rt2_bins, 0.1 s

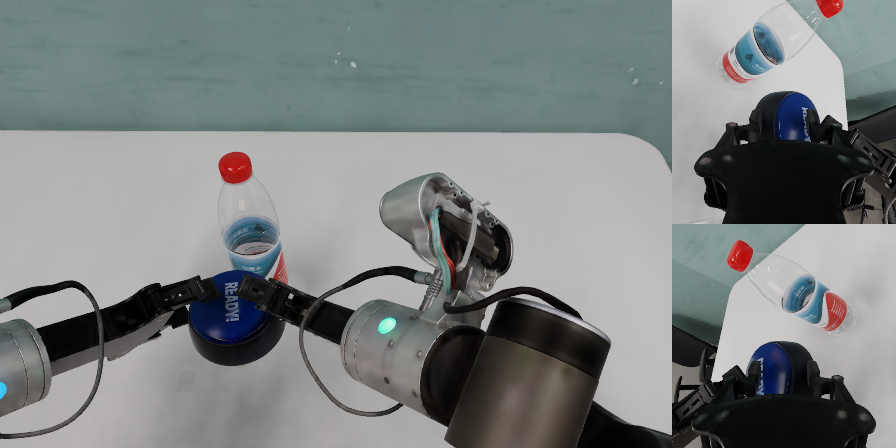R 386 82 181, 64 58 -51, 3 -67 -74, 42. L 386 159 181, 65 -57 -51, -2 -68 73, 42. Camera 98 23 578, 69 0 -73, -3 -100 -4

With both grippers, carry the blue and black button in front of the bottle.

0 122 128 112 128 132 127 99 121 128 112 128 131 127 97
